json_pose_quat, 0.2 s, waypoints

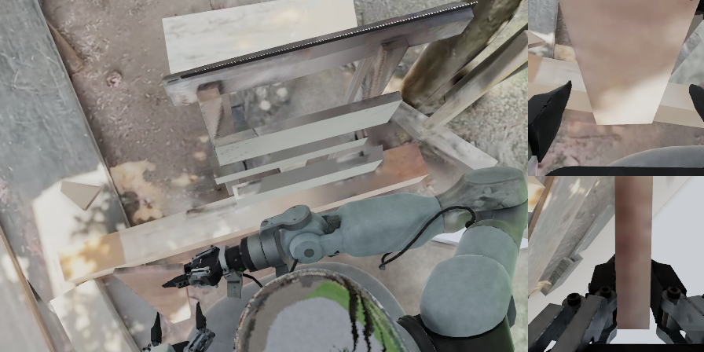R 229 189 422, 8 95 -29, -63 27 72, 20. L 174 196 373, 87 -22 -45, -9 -95 29, 91. Camera 122 25 1492, 22 -8 -97, -36 -93 0
{"right": {"position": [0.229, 0.189, 0.422], "rotation": [0.233, -0.246, 0.764, 0.549], "gripper": 0.020}, "left": {"position": [0.174, 0.196, 0.373], "rotation": [0.149, 0.850, 0.036, 0.503], "gripper": 0.091}}

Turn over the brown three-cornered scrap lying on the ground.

{"right": {"position": [0.232, 0.188, 0.419], "rotation": [0.201, -0.197, 0.780, 0.559], "gripper": 0.000}, "left": {"position": [0.171, 0.199, 0.378], "rotation": [0.149, 0.843, 0.038, 0.515], "gripper": 0.092}}
